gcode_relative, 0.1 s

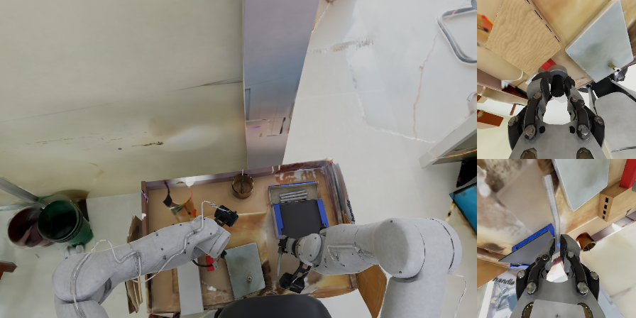R 340 -134 123, 21 30 -93, 33 87 35, 9. L 350 94 107, 0 0 -100, -61 -79 0, 25. Camera 185 26 1280, 38 -3 -93, -8 -100 0

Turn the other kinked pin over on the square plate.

T1 G91 G1 X-1.6 Y12.4 Z-0.8 A5.8 B-2.4 C-6.7 S5.8
T2 G91 G1 X0.0 Y0.0 Z0.0 A0.0 B0.0 C0.0 S0.2
